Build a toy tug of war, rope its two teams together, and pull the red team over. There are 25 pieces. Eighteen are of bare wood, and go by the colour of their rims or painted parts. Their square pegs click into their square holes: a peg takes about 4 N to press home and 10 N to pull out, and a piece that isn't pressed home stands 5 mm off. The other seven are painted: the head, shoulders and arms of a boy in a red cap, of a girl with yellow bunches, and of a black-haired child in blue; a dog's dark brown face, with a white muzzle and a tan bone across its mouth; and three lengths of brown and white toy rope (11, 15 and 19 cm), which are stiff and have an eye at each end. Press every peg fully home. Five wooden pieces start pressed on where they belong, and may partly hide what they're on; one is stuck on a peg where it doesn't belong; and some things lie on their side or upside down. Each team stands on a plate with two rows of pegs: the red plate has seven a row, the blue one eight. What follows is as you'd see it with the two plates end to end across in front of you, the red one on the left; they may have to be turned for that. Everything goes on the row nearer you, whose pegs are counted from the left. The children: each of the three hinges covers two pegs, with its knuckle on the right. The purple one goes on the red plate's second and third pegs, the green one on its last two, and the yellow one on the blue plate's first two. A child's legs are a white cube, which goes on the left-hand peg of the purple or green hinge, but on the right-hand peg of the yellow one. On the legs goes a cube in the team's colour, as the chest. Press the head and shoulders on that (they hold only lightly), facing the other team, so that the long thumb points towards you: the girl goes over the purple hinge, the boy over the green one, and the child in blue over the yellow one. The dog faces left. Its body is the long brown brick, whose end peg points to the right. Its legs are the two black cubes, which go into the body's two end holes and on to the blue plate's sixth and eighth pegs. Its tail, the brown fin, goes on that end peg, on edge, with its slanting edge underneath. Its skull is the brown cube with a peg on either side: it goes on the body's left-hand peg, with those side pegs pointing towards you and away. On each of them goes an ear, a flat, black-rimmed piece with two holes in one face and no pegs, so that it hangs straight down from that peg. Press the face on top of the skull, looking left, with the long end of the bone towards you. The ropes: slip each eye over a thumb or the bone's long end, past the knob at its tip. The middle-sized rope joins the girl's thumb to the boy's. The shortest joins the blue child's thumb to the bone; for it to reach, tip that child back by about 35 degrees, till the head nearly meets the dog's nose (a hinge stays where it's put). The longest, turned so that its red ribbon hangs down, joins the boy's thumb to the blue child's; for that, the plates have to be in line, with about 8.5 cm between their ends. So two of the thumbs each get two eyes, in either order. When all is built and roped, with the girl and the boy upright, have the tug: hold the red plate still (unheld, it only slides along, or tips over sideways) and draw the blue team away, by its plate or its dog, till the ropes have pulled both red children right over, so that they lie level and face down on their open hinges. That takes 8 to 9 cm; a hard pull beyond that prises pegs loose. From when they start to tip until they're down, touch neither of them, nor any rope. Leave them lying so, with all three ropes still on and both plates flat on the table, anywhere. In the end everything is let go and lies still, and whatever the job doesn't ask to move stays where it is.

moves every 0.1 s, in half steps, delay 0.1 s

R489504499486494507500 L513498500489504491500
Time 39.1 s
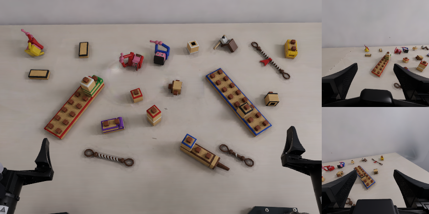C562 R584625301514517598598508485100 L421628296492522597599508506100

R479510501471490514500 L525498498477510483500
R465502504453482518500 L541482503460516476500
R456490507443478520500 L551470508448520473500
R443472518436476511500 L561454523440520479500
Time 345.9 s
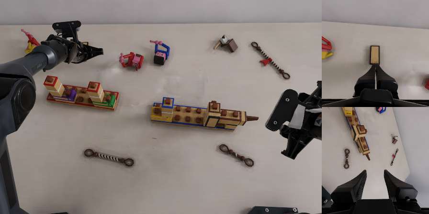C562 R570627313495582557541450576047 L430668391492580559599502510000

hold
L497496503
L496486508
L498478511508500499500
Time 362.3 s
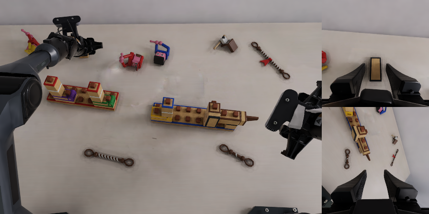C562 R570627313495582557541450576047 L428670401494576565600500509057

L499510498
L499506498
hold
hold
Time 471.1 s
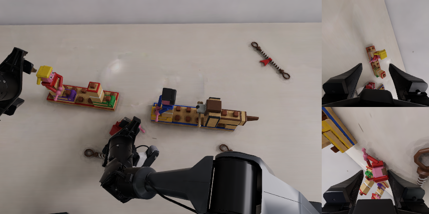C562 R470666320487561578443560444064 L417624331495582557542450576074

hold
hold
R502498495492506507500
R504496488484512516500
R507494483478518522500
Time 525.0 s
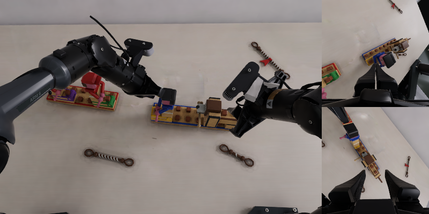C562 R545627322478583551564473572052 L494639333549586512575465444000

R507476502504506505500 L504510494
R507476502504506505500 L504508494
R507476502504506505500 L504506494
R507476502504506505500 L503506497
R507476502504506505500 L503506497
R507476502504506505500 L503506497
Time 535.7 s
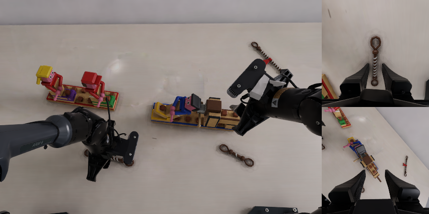C562 R546624322478582553566473570052 L460674299499600499478499402034

L504500501
L504500501
L504500501
L504500501
L504500501
L504500501
L504500501
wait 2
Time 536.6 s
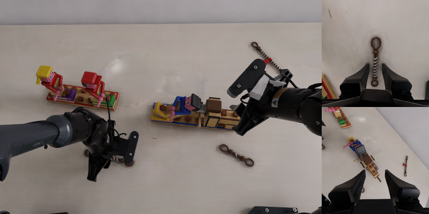C562 R546624322478582553566473570052 L461674299500600500478500402034

hold
L502500499500502500465
L502500499500502500465
L502500499500502500480
L502500499500500500493
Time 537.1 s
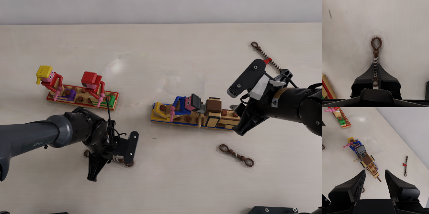C562 R546624322478582553566473570052 L461674299500600500478500402007

L502500499500500500493
L502500499500500500493
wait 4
L496482495498500501493
L494466489495500504493
L503458514509502495493
L512456540521502488493
L506468561534500482493
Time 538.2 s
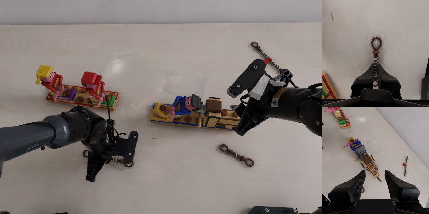C562 R546624322478582553566473570052 L461670299501600501478501403007

L497478571542500479493
L484482571544500481493
L479482567545500484493
L475474570550498485493
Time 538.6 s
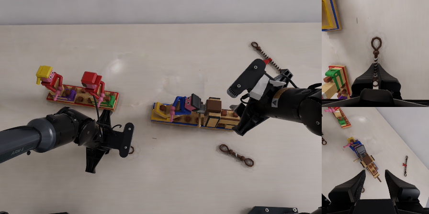C562 R546624322478582553566473570052 L461668309512597522480524405007

L472466573555498483493
L464454574562498483493
L459442571566498483493
L453434561568496487493
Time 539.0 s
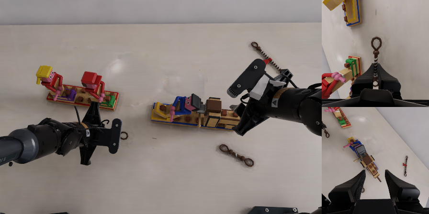C562 R546624322478582553566473570052 L455664320519585550485553416007

L449430549564496490493
L449428537561496494493
L450426528558494495493
L456426519554494498493
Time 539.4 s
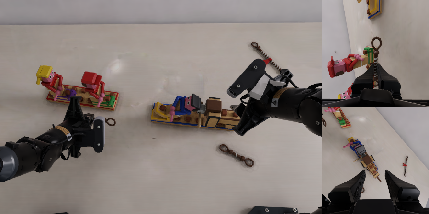C562 R546624322478582553566473570052 L447655325520564574490577437007

L458426512551494499493
L461434503544494500493
L461442497538492500493
L468474486519494500493
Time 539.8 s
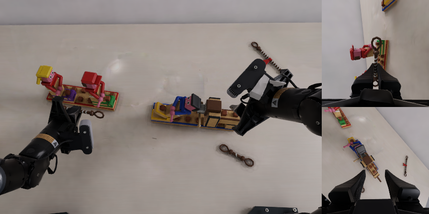C562 R546624322478582553566473570052 L440647326517546587492589455007

L473500478503496501493
L485510494
L497508516
L502514529
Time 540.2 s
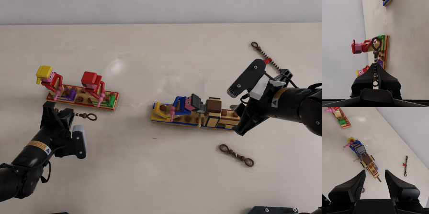C562 R546624322478582553566473570052 L438649324515547587491588454007

L504514537501498497493
L504504530
L501494521
L500490513
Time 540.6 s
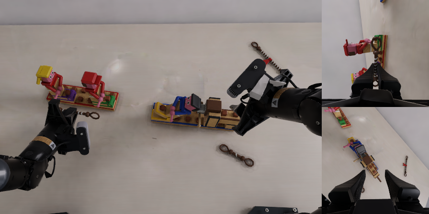C562 R546624322478582553566473570052 L438652327515548587492588453007

L499488511
L499488511
L499488511
L499488511
L499488511
L499488511
L501490508
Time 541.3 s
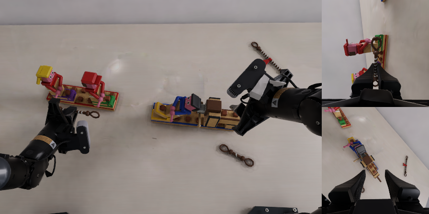C562 R546624322478582553566473570052 L438651328515547587492588454007

L499494504
L499496503
L499496503
L501496502
L501496502
L499496503
L499496503
L499496503
hold
L501496502
hold
L501496508
L501496515500502500493
L500498519
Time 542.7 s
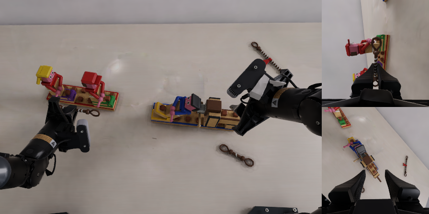C562 R546624322478582553566473570052 L438650329515546588492589455007

L500500519
L501506515
L501508515
L501508515
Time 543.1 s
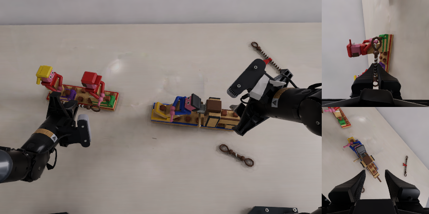C562 R546624322478582553566473570052 L438650332515545588491589455007

L501506515
L503506514
L503506514
L503506514
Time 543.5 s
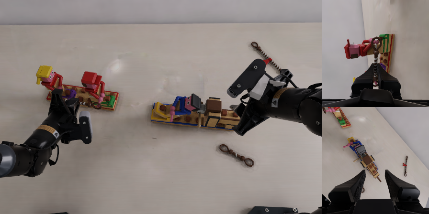C562 R546624322478582553566473570052 L439651335515546587491589455007

L503504514
L501502510
L499502504
hold
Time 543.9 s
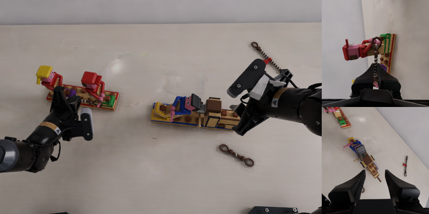C562 R546624322478582553566473570052 L439652337515546587491589455007

hold
hold
hold
R504514499494486487505 L500500500500500500527
R508530497488472477505 L500500500500500500527
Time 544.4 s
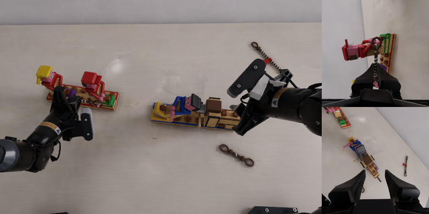C562 R546624322478582553566472570054 L439652337515546587491589455014

R511554501477454470500 L500500500500500500519
R513572500468446469500
R511580502463442479500 L498496488496500499500
R508582506460444488500 L496492476492500501500
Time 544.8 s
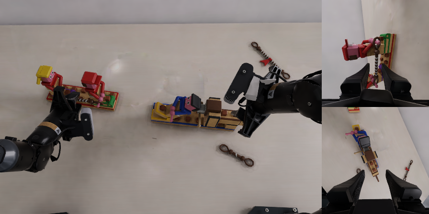C562 R547633323479591535540475588056 L439652336515546587492589454033

R505574507463448498500 L493474468492500501500
R503566508468454505500 L492462465
R503556514476468510500 L486474467489494498500
R501548521482480515500 L481490470481488494500
